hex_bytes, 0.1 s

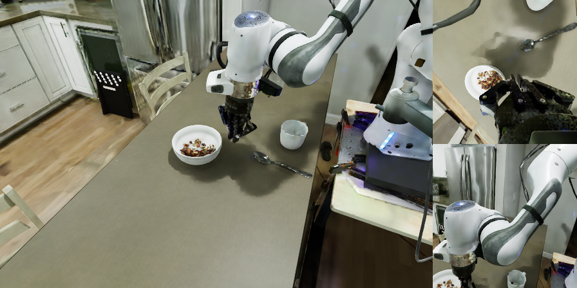R 51 500 590, -6 99 9, 65 10 -75, 14. Camera 620, 0 67 74, 100 0 0

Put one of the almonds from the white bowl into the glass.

7A0760800809807731D61
